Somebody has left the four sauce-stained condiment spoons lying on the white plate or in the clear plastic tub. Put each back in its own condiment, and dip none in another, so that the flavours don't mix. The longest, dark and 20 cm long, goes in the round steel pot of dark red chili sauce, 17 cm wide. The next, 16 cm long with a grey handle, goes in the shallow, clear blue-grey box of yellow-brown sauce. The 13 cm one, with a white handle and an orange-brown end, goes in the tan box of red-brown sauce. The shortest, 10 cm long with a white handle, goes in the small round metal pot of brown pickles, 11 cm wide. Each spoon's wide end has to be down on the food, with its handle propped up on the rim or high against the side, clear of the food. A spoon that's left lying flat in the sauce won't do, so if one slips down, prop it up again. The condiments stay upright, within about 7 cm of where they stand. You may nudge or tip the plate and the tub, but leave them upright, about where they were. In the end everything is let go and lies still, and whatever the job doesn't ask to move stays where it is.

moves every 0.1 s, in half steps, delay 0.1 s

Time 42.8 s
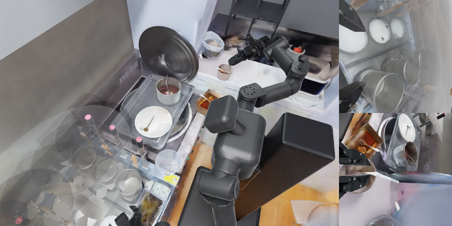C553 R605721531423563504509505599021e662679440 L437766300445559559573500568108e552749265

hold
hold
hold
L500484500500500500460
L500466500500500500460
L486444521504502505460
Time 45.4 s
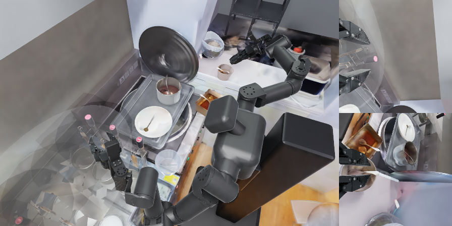C553 R606720531423564505510505599021e662678440 L422684364445514582583521551061e494739291

L505480514
hold
hold
L500504507e498498504
L503512528498506497500e494496509
L512524556494512495500e489494518
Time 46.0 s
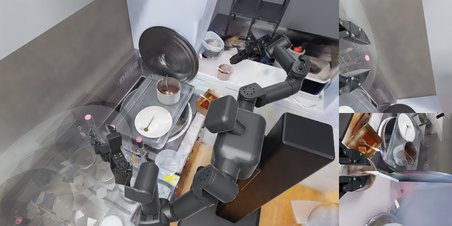C553 R606720531423564505510505599021e662678440 L423680368447512584583524550061e490736294

L520534583491518492500e486490528
L529544606487522490500e482486536
L540554623483526490500e480484543
L554566635478530491500e480482547
L566578641476530491500e481478552
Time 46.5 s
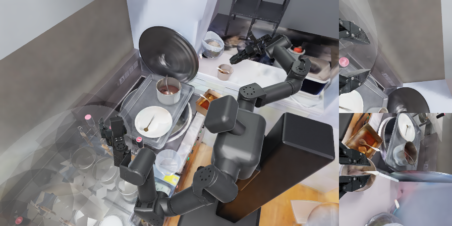C553 R606720531423564505510505599021e662678440 L428689389461523589591522534061e487734301

L576588641471530492500e481476554
L585598634466532495500e482472556
L588608621463530498500e485470556
L589614606461528502500e486470555
L585618586461526504500e490468553
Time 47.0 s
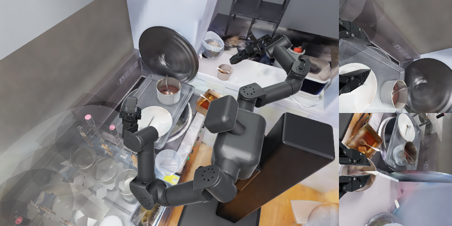C553 R606720531423564505510505599021e662678440 L447712422487549586598520504061e483728314

L575620566460522507500e492468549
L563618548460518510500e492468546
L550610530463516510500e494470542
L534598515467514512500e496474535
L521584504470510513500e497476530
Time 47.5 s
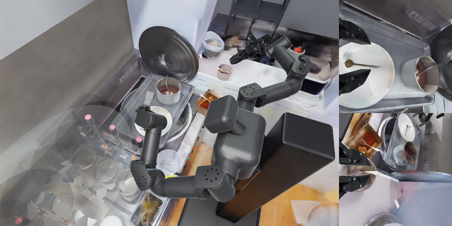C553 R606720531423564505510505599021e662678440 L466744438497576565595523477061e481720326

L514568499476508511500e498480524
L508548497482506509500e498486517
L502530496489504506500e500492510
L502510499e499496506
hold
